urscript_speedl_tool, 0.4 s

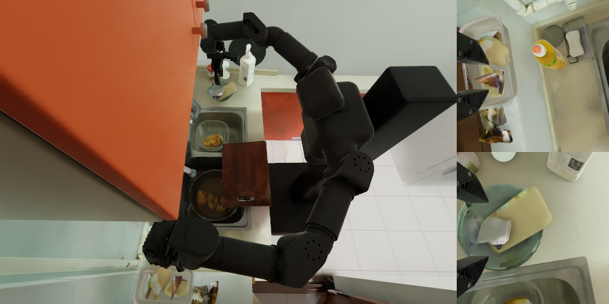R -54 969 1009, 8 100 2, -18 3 -98, 72. L -171 750 -8, -6 96 -27, 98 0 -22, 36. Camera 1120, 0 89 46, 100 0 0

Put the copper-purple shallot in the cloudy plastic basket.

halt
